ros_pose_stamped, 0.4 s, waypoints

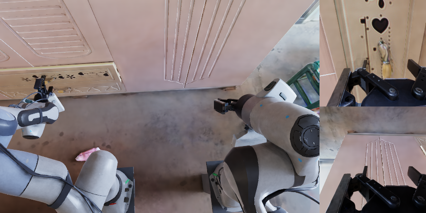R 247 -202 805, 50 1 -86, -1 100 0, 88. L 565 640 405, 96 1 -27, -27 2 -96, 88. Camera 31 47 1445, 31 -1 -95, -7 -100 -1
right_pose: {position: {x: 0.2474, y: -0.2024, z: 0.8054}, orientation: {x: -0.005, y: 0.965, z: 0.004, w: 0.260}}
right_gripper: {position: 0.0876}
left_pose: {position: {x: 0.5654, y: 0.6402, z: 0.4051}, orientation: {x: -0.558, y: 0.569, z: -0.420, w: 0.435}}
left_gripper: {position: 0.0880}

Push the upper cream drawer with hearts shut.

right_gripper: {position: 0.0877}
left_pose: {position: {x: 0.5926, y: 0.6509, z: 0.4049}, orientation: {x: -0.567, y: 0.558, z: -0.426, w: 0.432}}
